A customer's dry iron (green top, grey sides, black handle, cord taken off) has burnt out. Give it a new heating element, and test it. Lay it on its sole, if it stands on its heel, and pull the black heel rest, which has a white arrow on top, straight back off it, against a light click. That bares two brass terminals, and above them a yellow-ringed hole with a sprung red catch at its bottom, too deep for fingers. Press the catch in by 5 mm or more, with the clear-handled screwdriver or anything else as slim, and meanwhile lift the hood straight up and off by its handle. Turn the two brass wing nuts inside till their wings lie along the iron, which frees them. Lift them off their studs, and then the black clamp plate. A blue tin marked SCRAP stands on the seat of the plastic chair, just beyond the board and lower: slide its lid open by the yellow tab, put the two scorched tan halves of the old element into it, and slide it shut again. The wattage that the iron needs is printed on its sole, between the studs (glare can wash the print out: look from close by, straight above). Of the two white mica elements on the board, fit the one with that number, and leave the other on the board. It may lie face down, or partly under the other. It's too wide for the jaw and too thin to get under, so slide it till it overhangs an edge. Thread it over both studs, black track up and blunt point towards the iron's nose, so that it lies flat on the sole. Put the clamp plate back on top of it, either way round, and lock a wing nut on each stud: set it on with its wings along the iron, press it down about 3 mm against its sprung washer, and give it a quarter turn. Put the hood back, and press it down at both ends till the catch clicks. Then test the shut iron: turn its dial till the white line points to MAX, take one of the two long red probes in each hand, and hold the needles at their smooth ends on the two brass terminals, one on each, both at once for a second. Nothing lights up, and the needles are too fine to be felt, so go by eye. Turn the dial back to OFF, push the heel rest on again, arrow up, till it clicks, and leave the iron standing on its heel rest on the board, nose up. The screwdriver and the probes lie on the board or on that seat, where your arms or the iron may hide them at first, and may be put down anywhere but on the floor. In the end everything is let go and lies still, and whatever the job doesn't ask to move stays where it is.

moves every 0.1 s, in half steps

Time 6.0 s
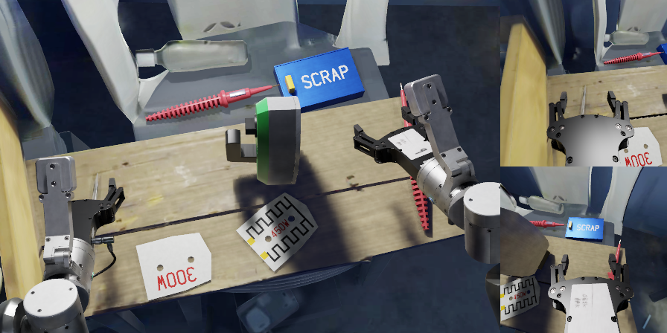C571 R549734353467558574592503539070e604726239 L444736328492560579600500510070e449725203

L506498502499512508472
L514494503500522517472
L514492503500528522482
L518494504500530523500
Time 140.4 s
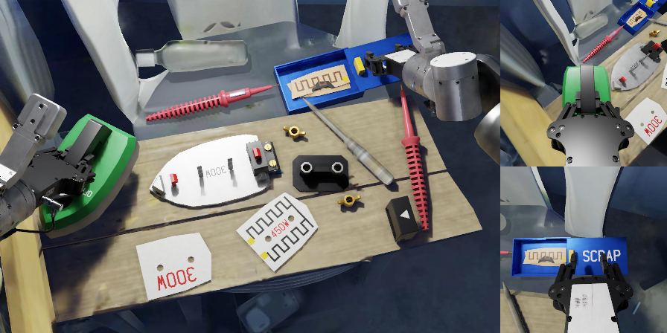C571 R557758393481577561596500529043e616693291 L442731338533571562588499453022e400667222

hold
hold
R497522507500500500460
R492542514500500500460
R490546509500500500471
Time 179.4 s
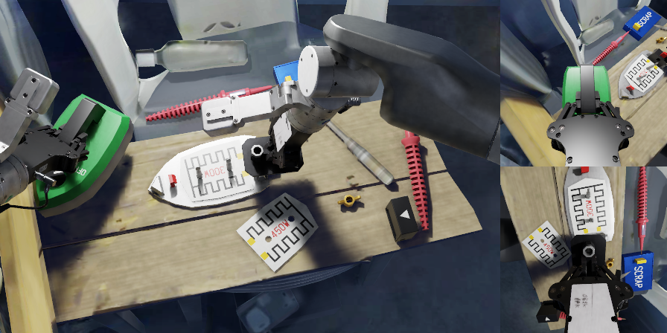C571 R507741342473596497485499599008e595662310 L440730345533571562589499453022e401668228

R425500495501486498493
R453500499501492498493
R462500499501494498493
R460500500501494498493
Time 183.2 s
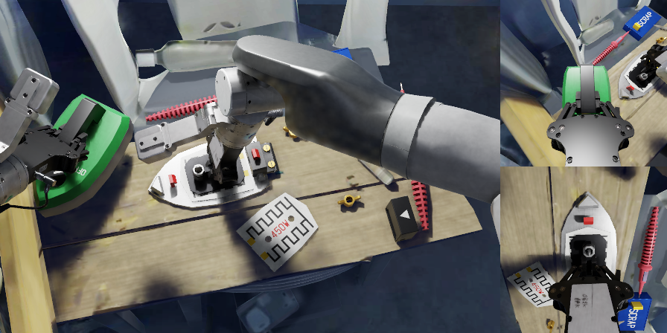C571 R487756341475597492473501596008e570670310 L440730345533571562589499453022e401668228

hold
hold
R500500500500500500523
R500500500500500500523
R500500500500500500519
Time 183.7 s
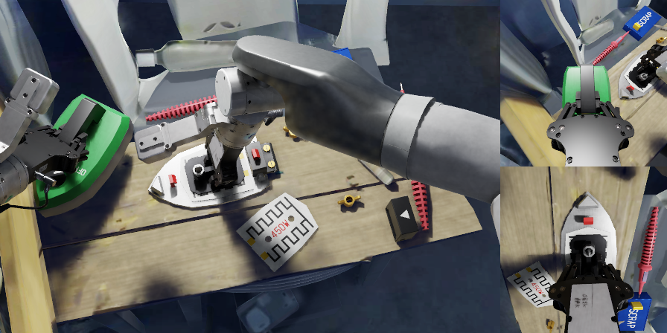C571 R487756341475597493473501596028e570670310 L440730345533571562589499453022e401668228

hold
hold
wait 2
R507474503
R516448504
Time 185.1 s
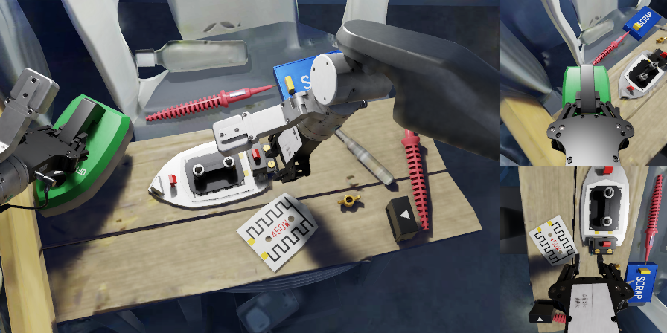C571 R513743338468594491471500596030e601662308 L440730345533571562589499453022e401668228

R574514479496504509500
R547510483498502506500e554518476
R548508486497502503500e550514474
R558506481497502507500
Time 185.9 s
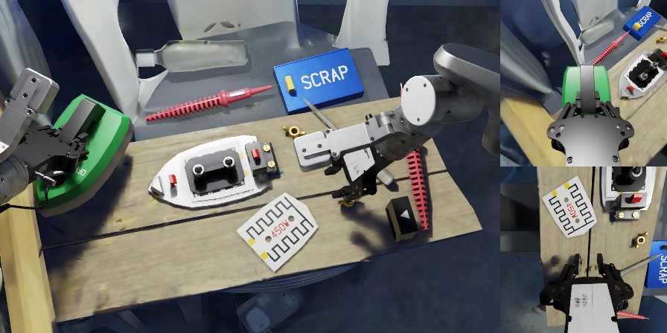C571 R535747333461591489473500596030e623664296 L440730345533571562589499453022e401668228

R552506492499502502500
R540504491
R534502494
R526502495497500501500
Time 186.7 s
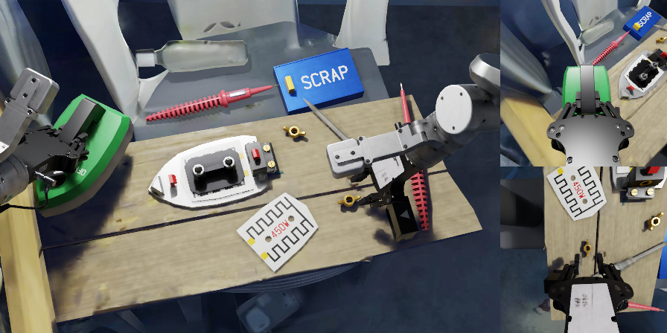C571 R543750331460591489474500596030e629665291 L440730345533571562589499453022e401668228

R499514497
R499514497
R501508498
hold
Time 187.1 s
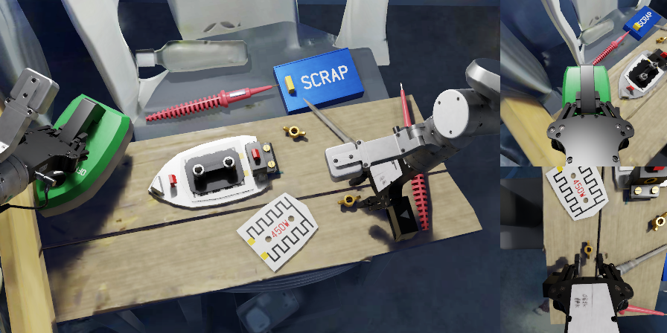C571 R543752330460591488474501596030e628665292 L440730345533571562589499453022e401668228

hold
hold
R494512500
R488524498
R487526495
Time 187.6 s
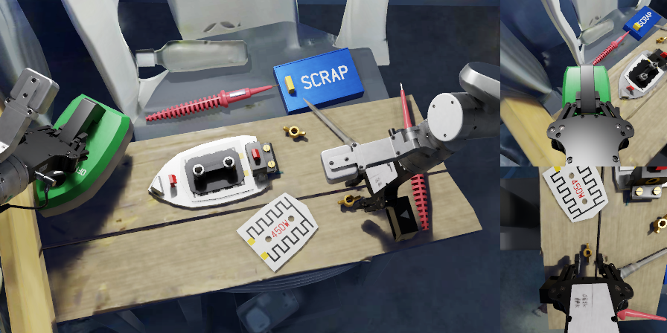C571 R541755330460591489474500596030e627666293 L440730345533571562589499453022e401668228

R491522496
R494512498500498500500
R496510499
R494512498
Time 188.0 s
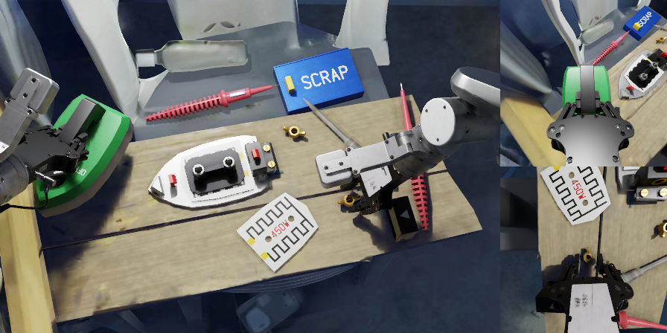C571 R540757330460591488473500596030e626668294 L440730345533571562589499453022e401668228

R494514498
R494514498
R494512498
R497508497
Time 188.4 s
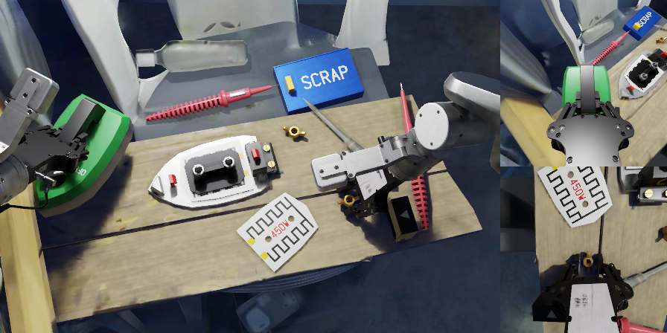C571 R539760330460591488473500596030e625669294 L440730345533571562589499453022e401668228

hold
hold
hold
R500500500500500500470
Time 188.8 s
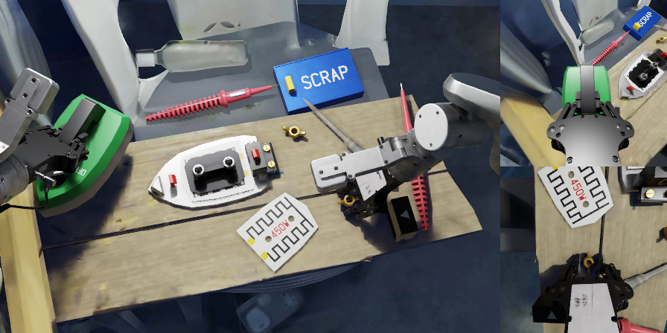C571 R539760329460591488473500596024e625669294 L440730345533571562589499453022e401668228

R500500500500500500470
R500500500500500500482
R500500500500500500486
R500500500500500500486
R500500500500500500485
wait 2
R497478501
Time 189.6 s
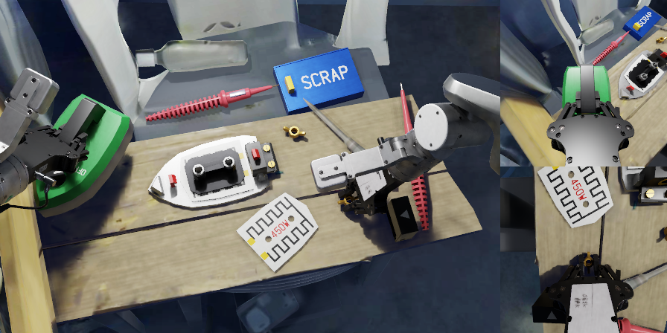C571 R539760329460591488473501596016e625669295 L440730345533571562589499453022e401668228

R493456502
R465454508
R439466513
R427474513
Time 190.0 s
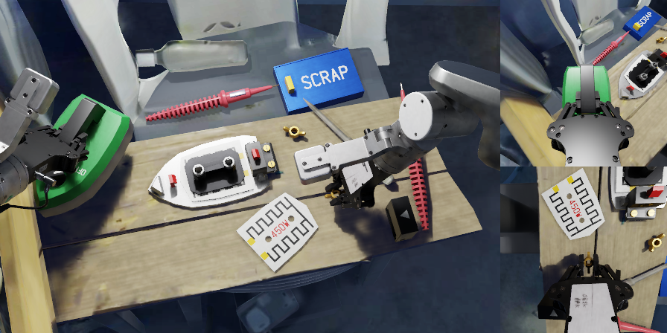C571 R531753330460591488473501596016e621668297 L440730345533571562589499453022e401668228

R426476515
R426480515
R424482514
R452486510
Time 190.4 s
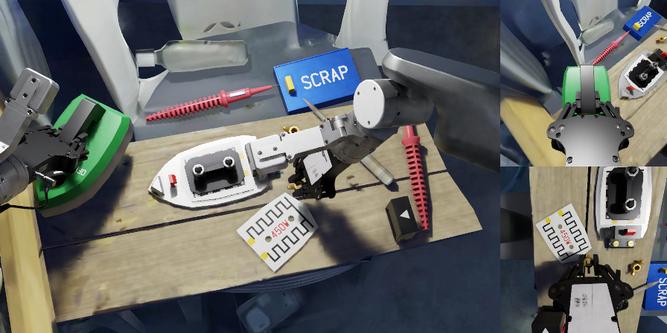C571 R518750332460591488472501596016e611669303 L440730345533571562589499453022e401668228

R449484511e465512514
R439484513e452512518
R422480509
R451486505
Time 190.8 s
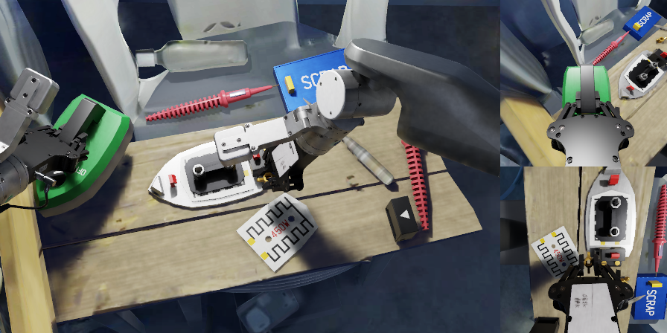C571 R506748335460591488472500596016e601670307 L440730345533571562589499453022e401668228

R452484510
R441482514
R425476512
R450482507
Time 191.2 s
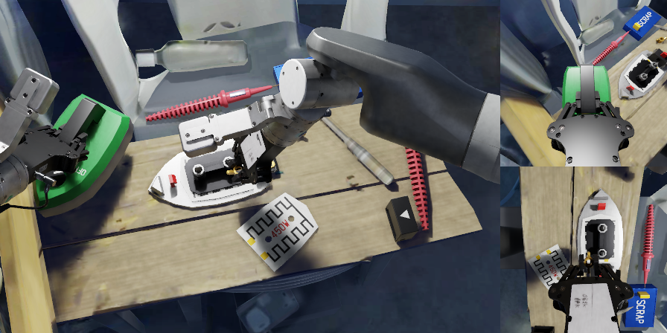C571 R495745336460591488472500596016e591670310 L440730345533571562589499453022e401668228

R455484506
R453486510
R448484508
R459488508
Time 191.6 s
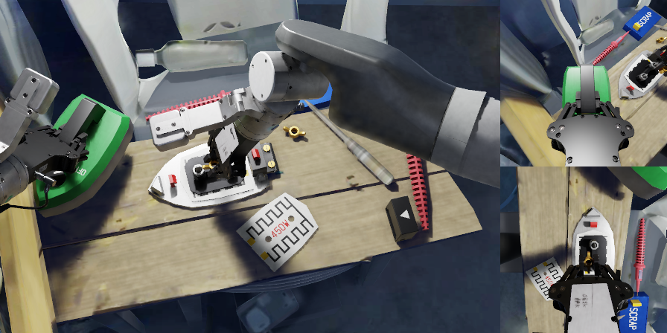C571 R486743338460591488472500596016e583669311 L440730345533571562589499453022e401668228

R467490507
R479492505
R487500501
R491508501
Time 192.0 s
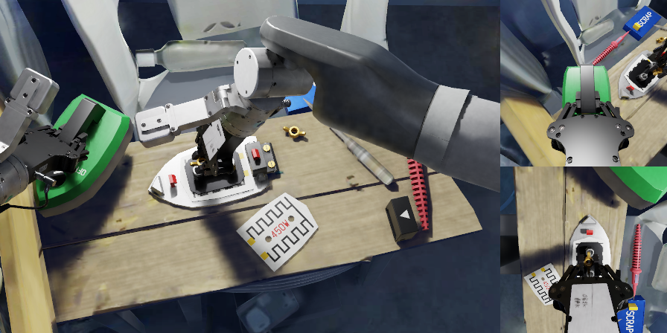C571 R483743339460591488473500596016e579669311 L440730345533571562589499453022e401668228

R491512501
R491512501
R491512501
R493512502
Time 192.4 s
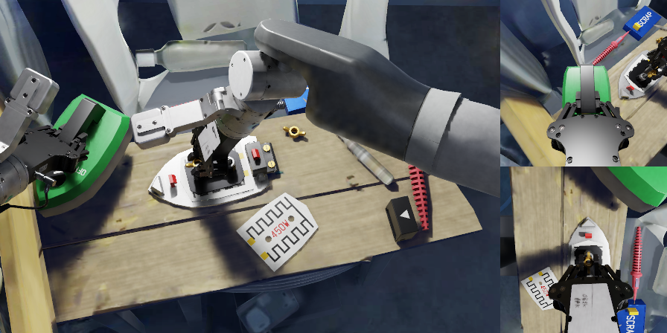C571 R481745339460591488473500596016e577670310 L440730345533571562589499453022e401668228

R496510500
R498504499
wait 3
R500504500
R500510500500498500490
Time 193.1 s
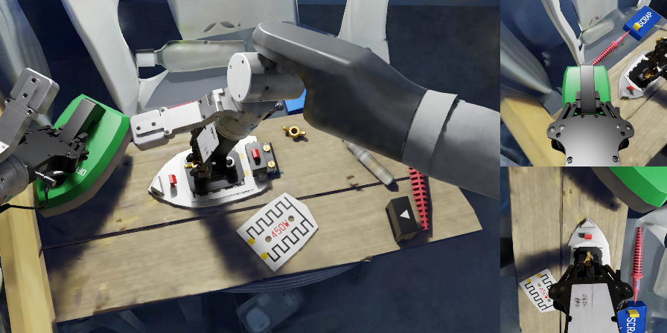C571 R481746339460591488472500596016e576671310 L440730345533571562589499453022e401668228

R500516500
R500518500
R500516500
R500514500
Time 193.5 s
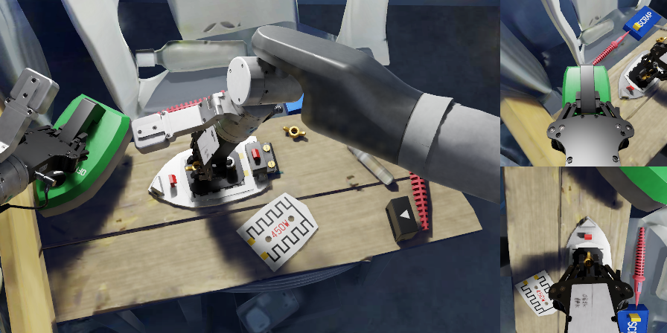C571 R481749339460591488472500596016e575673310 L440730345533571562589499453022e401668228

R500514500
R500514500
R500512500500504500490
R500508500500512500490
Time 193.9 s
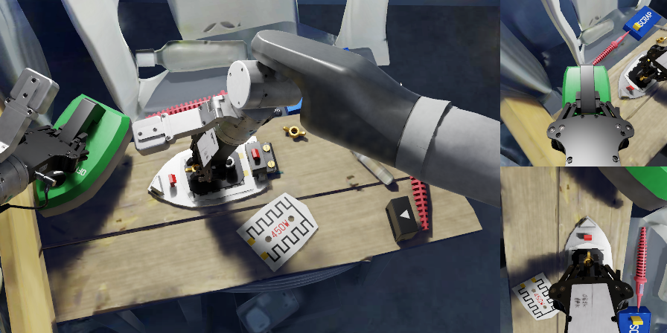C571 R480751340459591489474500597016e575674310 L440730345533571562589499453022e401668228

R501504498500518500490
R503504499500526500490
R503504499498530499490
R503504497497534501490
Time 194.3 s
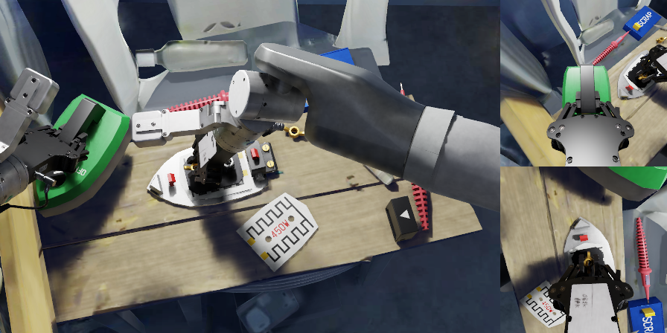C571 R480751340458591498494500600016e578678309 L440730345533571562589499453022e401668228

R503504497499536502490
R503504497498538499490
R503504497498538499490
R501504496497538501490
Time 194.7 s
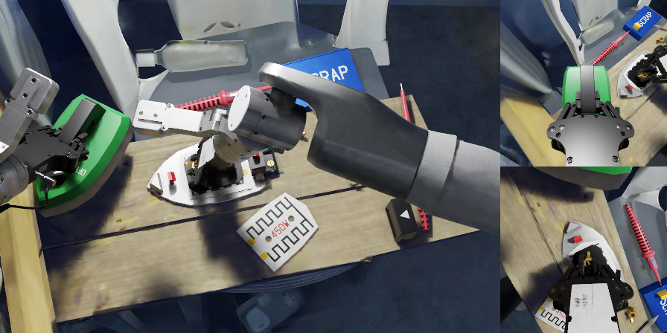C571 R481751341459591510521499598016e580688305 L440730345533571562589499453022e401668228

R500504494497536501490
R498504493497538501490e499516491
R502504494498536499490
R502506494498536499490
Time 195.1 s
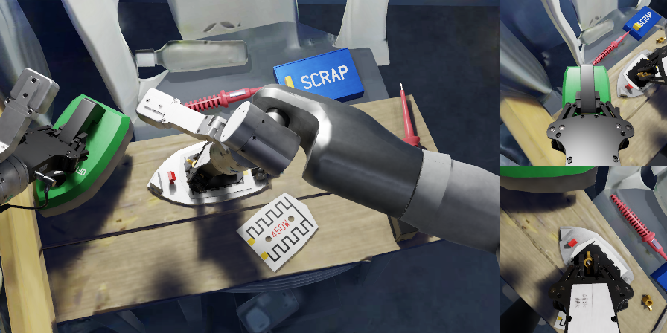C571 R481751341463591521548499588016e579695301 L440730345533571562589499453022e401668228

R501504492497536501490
R500504494497536501490
R498506493497536501490e483516487
R498506493497538501490e489496502
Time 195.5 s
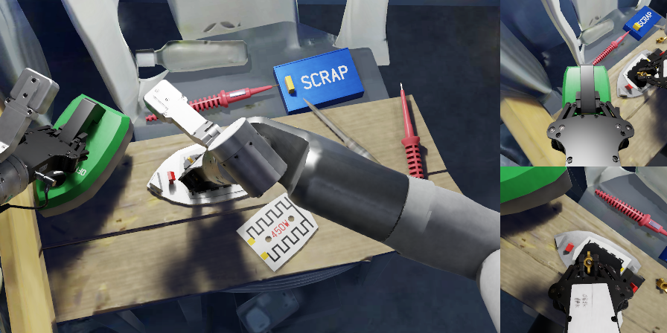C571 R481751341469590530570501571016e574702296 L440730345533571562589499453022e401668228

R503504497499536497490
R501504496499534497490
R500504496500536500490
R500504496499538502490e486478514
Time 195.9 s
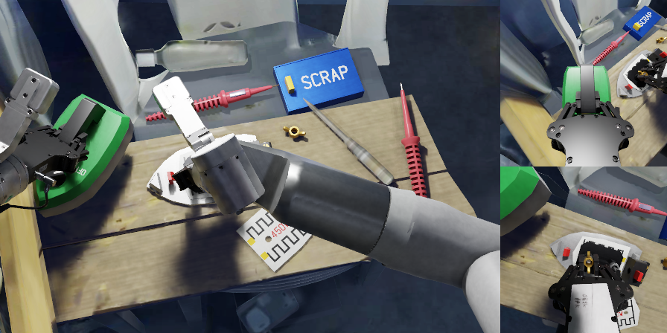C571 R481751341478590537587501549016e570702296 L440730345533571562589499453022e401668228

R501506496497536501490e495432547
R507504505501530496490
R510504508502528494490
R509504505501516496490e488456521
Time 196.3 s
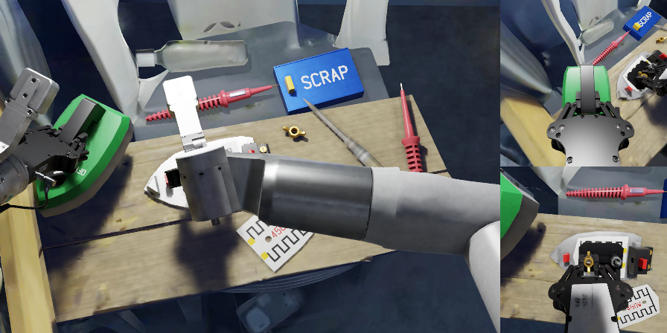C571 R480751340486591540596502529016e568691302 L440730345533571562589499453022e401668228

R507504505
R507504505
R507504505
R507504503
R507504503
R505504504
R506504502
R506504502
R506504502
R506504502
R506504502
R506504502
R506504502501502498516
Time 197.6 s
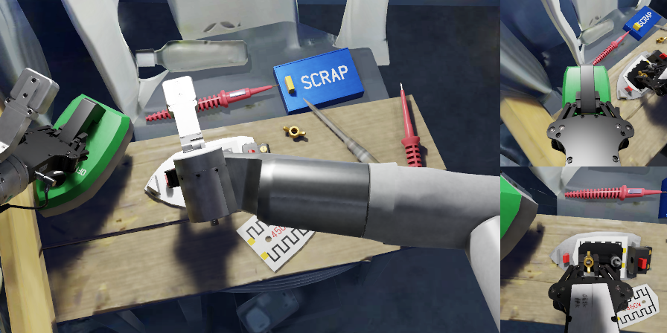C571 R480751340487591540596501529016e568689304 L440730345533571562589499453022e401668228

R504504501501502498516
R504504501499500497513
hold
hold
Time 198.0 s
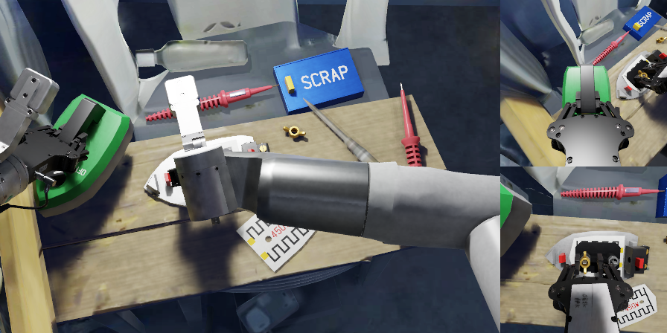C571 R482752341489591540596500528030e568688304 L440730345533571562589499453022e401668228

R496498499
R496498499
hold
R502476490
R507452481499496502500
R530448501504480501500
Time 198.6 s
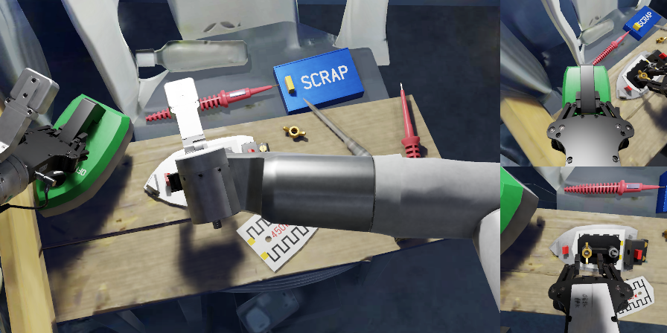C571 R482747338486591538595501532030e571683306 L440730345533571562589499453022e401668228

R551460517504468501500
R564478524502464501500e592456516
R561482525501464503500e588456510
R560486527502464501500
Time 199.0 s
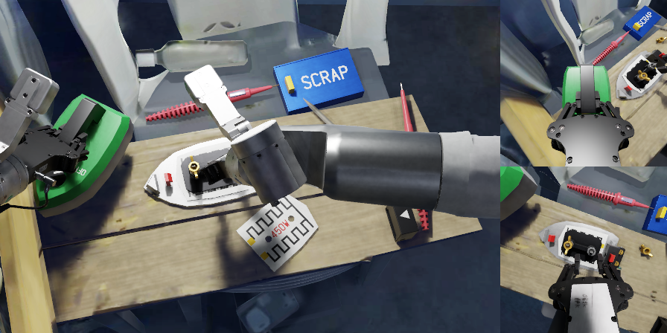C571 R493744341475591533583502556030e587676309 L440730345533571562589499453022e401668228

R558492526500466500500
R554498522500464500500
R553502524502464501500
R558506526502466501500
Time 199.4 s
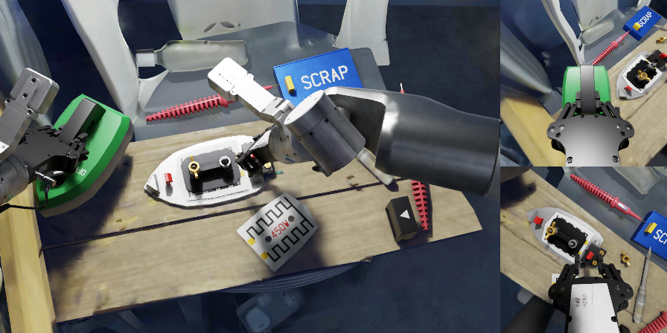C571 R503744345466590525564502577030e600672307 L440730345533571562589499453022e401668228

R562510528502466501500
R566512535503466499500
R567510538501470496500
R549504529501482496500
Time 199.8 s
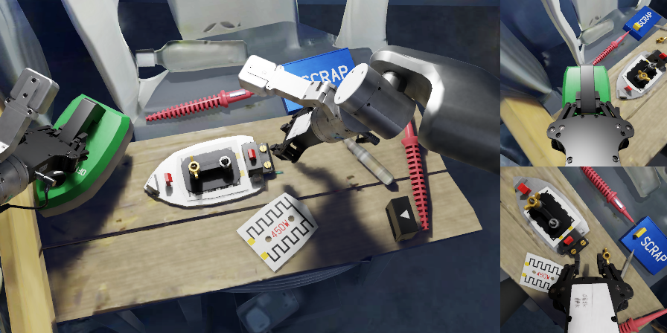C571 R515746351461591517544502590030e608668305 L440730345533571562589499453022e401668228

R540502526503484499500
R536504524502482501500
R541504528503486499500
R532500523503488499500
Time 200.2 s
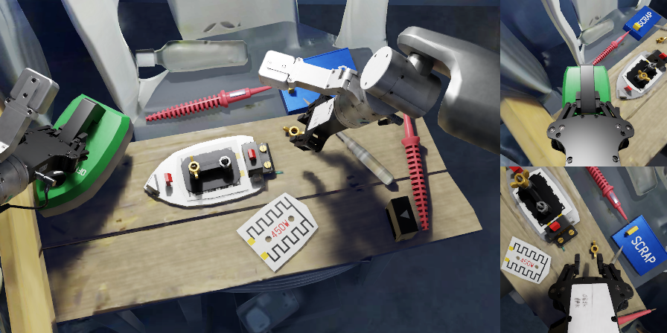C571 R521748355459590513532501595030e611664304 L440730345533571562589499453022e401668228

R522500515501492498500
R510504512
R499508508
R494512504502498501500
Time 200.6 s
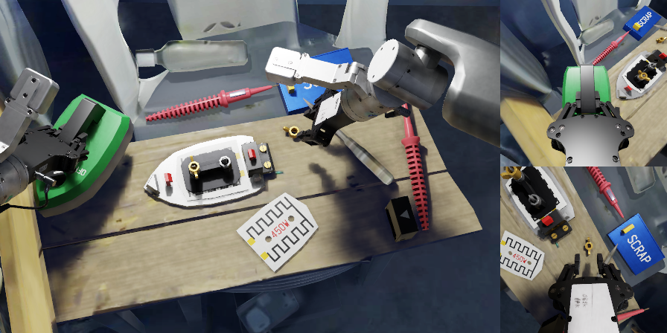C571 R523749357460591513530500595030e610663304 L440730345533571562589499453022e401668228

R495514502
R495514502500498500500
R494512504
R497508503
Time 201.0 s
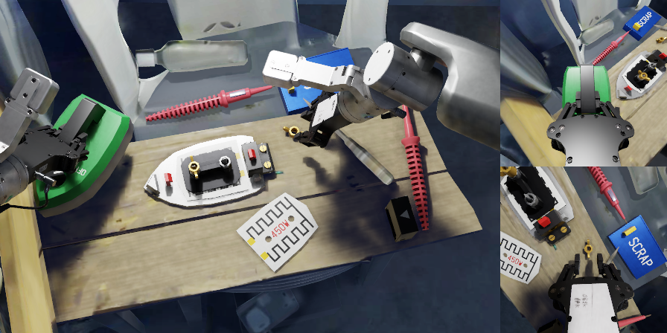C571 R522752357460591512529500596030e609664305 L440730345533571562589499453022e401668228

hold
hold
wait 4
R493512502500498500500
R488522504
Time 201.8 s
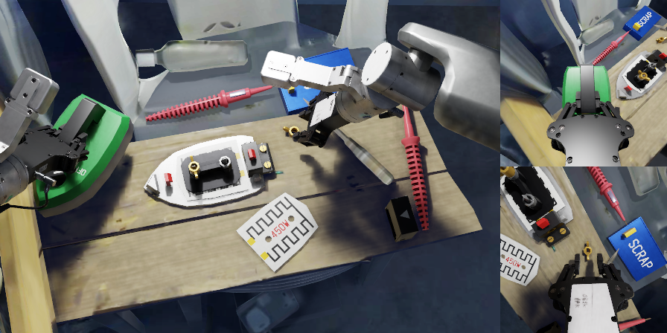C571 R521753358459590512528500596030e608665305 L440730345533571562589499453022e401668228

R488526504
R490522503
R493512502500498500500
R496512500
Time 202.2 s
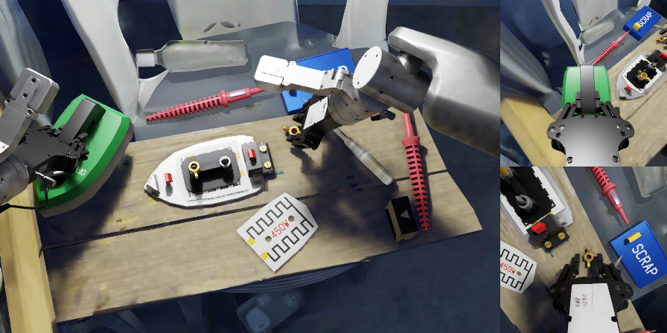C571 R520757358459591512527500596030e605667306 L440730345533571562589499453022e401668228

R495512502
R496514500
R494514500
R495514502
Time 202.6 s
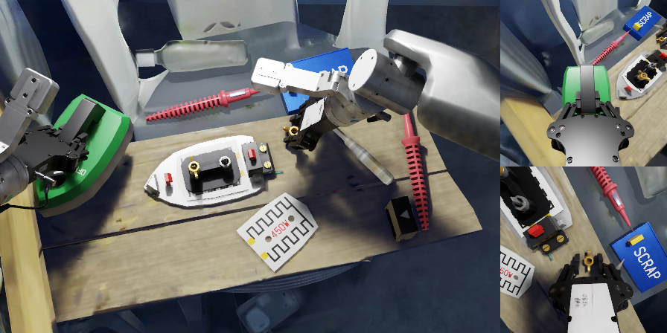C571 R518759359459590512527500596030e603668307 L440730345533571562589499453022e401668228

R497508501
hold
hold
hold
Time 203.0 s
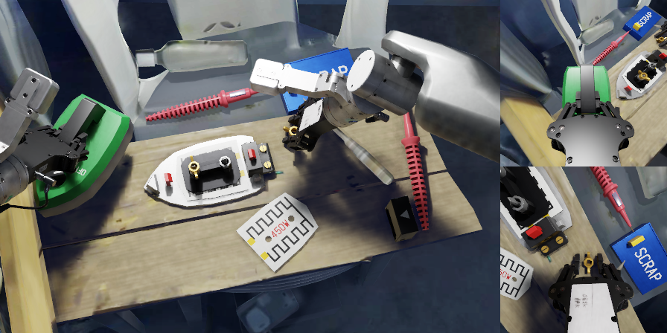C571 R518760359459591512527500596030e603668307 L440730345533571562589499453022e401668228

R500500500500500500470
R500500500500500500470
R500500500500500500482
R500500500500500500486
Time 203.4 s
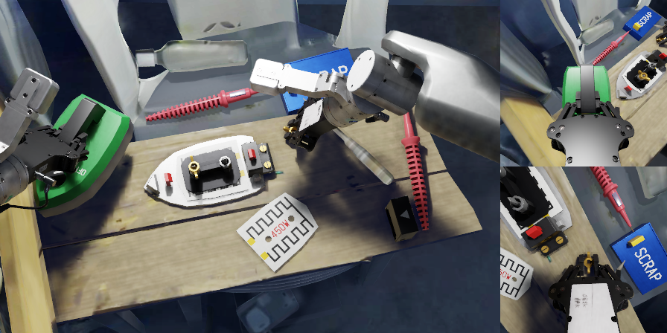C571 R518760359459591512527500596016e603668307 L440730345533571562589499453022e401668228

R500500500500500500486
R500500500500500500486
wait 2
R498482499
R499462497500498500490
R479444488500484500490
R461438479502472501490
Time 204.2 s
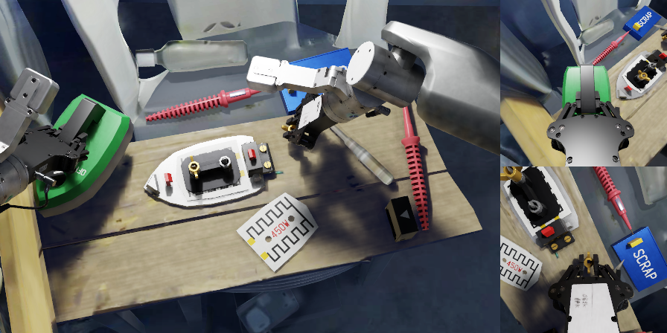C571 R516753356459591508520501598016e602664307 L440730345533571562589499453022e401668228

R447442471502466501490
R444450468501464503490
R441464469502466501490
R442474472500470500490
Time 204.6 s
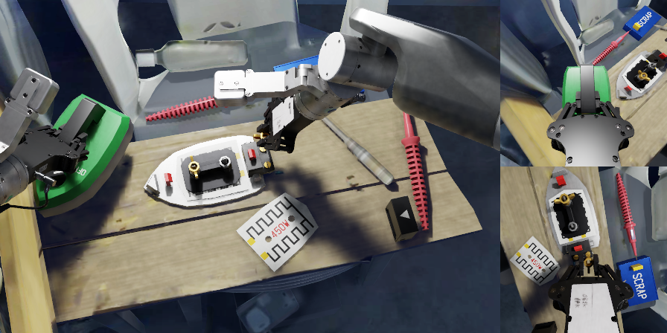C571 R505745349457590497496501600016e596659310 L440730345533571562589499453022e401668228

R455484477500480500490e467502507
R463490484503484499490e473508505
R462494481500484500490
R460496481499484502490
